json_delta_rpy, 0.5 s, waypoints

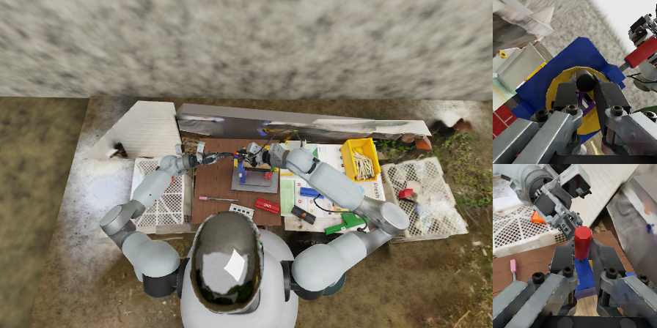R 459 25 331, 28 82 -50, 95 -32 0, 13. L 482 57 262, 14 -98 17, -64 4 77, 14. Camera 63 -34 1337, 33 1 -94, 3 -100 0

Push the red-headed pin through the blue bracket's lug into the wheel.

{"right": {"position": {"x": 0.1, "y": -0.6, "z": -7.7}, "rotation": {"roll": -0.1, "pitch": 0.1, "yaw": 0.0}, "grip": 0.00}, "left": {"position": {"x": 0.0, "y": 0.2, "z": 0.0}, "rotation": {"roll": -0.1, "pitch": -0.1, "yaw": 0.0}, "grip": 0.00}}
